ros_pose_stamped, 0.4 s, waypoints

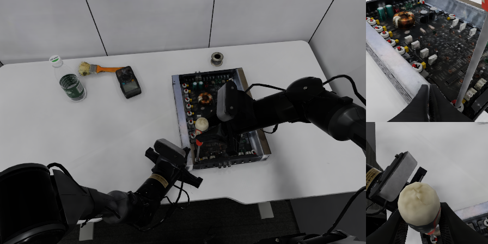R 261 -100 211, 9 79 -60, 98 -18 -8, 28. L 272 -61 63, 72 -53 -45, -60 -80 0, 0. Camera 16 -33 700, 48 -4 -87, -9 -100 0
right_pose: {position: {x: 0.2610, y: -0.1001, z: 0.2112}, orientation: {x: -0.699, y: -0.559, z: -0.317, w: 0.314}}
right_gripper: {position: 0.0282}
left_pose: {position: {x: 0.2716, y: -0.0613, z: 0.0625}, orientation: {x: 0.808, y: -0.268, z: 0.499, w: 0.163}}
left_gripper: {position: 0.0000}

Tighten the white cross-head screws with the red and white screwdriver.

right_pose: {position: {x: 0.2575, y: -0.1016, z: 0.1919}, orientation: {x: -0.731, y: -0.541, z: -0.295, w: 0.294}}
right_gripper: {position: 0.0000}
left_pose: {position: {x: 0.2619, y: -0.0503, z: 0.0365}, orientation: {x: 0.827, y: -0.283, z: 0.462, w: 0.148}}
